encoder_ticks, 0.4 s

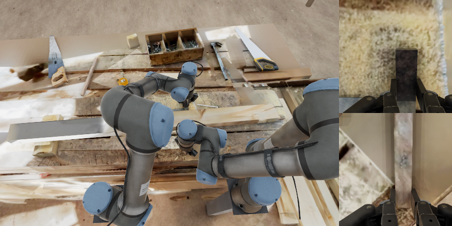R joints -16 -88 -142 -43 86 119, 234 -47 22, 6 -5 -100, -71 -71 -1, 21. L joints -116 -124 -92 -54 90 -31, 534 -76 18, 0 0 -100, 8 -100 0, 27. Camera -110 44 996, 51 -1 -86, -5 -100 -1
1868,1049,437,1564,3024,3398,21,734,637,1004,1431,3075,1697,27

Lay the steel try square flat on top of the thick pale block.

1870,1016,472,1547,3033,3535,42,740,664,1054,1352,3075,1704,0
